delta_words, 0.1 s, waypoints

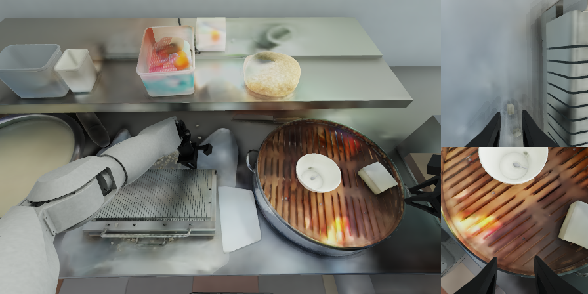R 496 535 216, -36 86 36, 72 1 70, 35. L -114 823 468, 25 94 -22, -6 -21 -97, 20. Base. Camera 849, 0 82 57, 100 0 0

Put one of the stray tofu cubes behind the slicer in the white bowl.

R right 0 tipaway 0 open 1 L right 1 down 7 cw 1 close 1 B500500500
